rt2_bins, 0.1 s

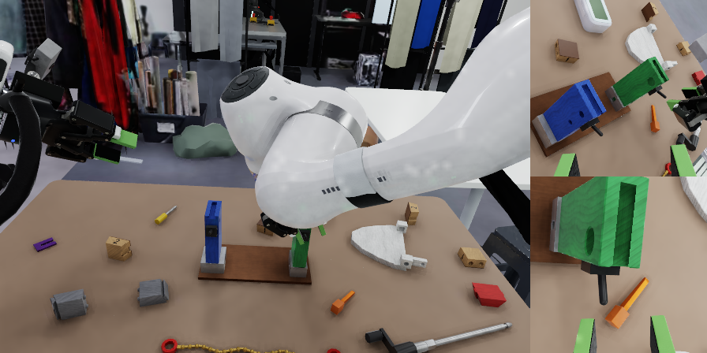R 440 -97 167, 30 -37 -88, 12 -90 42, 38. L 437 229 321, 40 -78 -48, -43 -62 66, 60. Camera -115 16 593, 87 -3 -49, -1 -100 6

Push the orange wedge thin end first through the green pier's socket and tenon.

0 123 127 125 132 121 116 144 128 128 128 128 128 128 79
